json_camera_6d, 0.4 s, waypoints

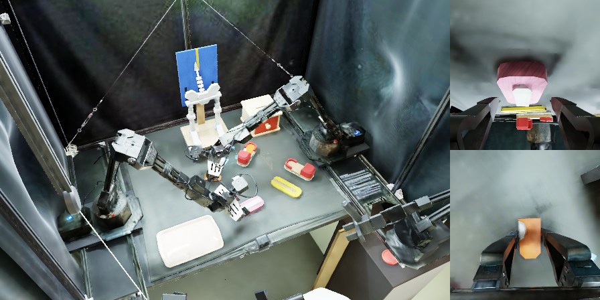R -63 110 1462, -31 63 71, 11 -72 68, 35. L 69 216 1334, 61 21 77, -53 -61 59, 61. Camera 1153, 0 -68 -73
{"right": {"position": [-0.063, 0.110, 1.462], "rotation": [-0.944, -0.289, -0.157, 0.107, -0.722, 0.684], "gripper": 0.035}, "left": {"position": [0.069, 0.216, 1.334], "rotation": [-0.591, 0.763, 0.263, -0.529, -0.612, 0.587], "gripper": 0.061}}

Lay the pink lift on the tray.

{"right": {"position": [-0.063, 0.110, 1.462], "rotation": [-0.944, -0.289, -0.157, 0.107, -0.722, 0.684], "gripper": 0.022}, "left": {"position": [0.066, 0.228, 1.348], "rotation": [-0.602, 0.755, 0.260, -0.524, -0.620, 0.584], "gripper": 0.061}}
